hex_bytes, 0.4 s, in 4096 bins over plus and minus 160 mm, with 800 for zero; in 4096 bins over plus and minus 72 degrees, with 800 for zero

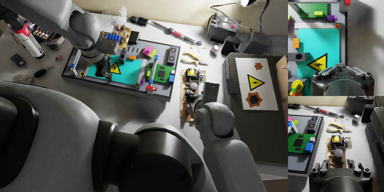R 202 782 358, 7 77 64, 99 1 -12, 49. L -136 797 418, 15 99 -4, -22 0 -98, 0. Camera 865, 0 92 40, 100 0 0

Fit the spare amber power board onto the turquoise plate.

8037F887E80080080083280683D7F97EB8027FBFFF
